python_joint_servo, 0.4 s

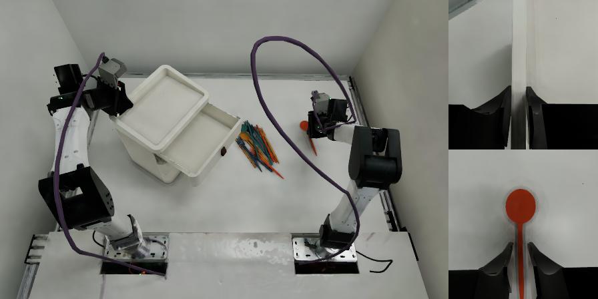R joints -5 107 58 2 -11 -13, 444 -324 44, 67 12 -74, 20 -98 2, 15. L joints 19 85 80 -40 43 34, 392 333 266, 71 -48 -52, -56 -83 2, 16. Camera -182 37 964, 50 -1 -87, 0 -100 2
right.servo_j([-0.091, 1.876, 1.006, 0.039, -0.199, -0.224])
right.gripper.move(0.015)
left.servo_j([0.333, 1.492, 1.394, -0.700, 0.750, 0.600])
left.gripper.move(0.016)

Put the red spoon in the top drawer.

right.servo_j([-0.078, 1.956, 1.130, -0.111, -0.174, -0.229])
left.gripper.move(0.000)
